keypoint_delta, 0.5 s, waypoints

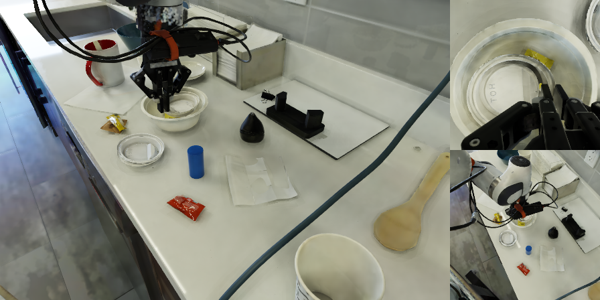R -142 353 597, -8 100 -5, -83 -9 -55, 11. Camera 406, 0 63 78, 100 1 0

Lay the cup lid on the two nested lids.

R502473497498500497498499497
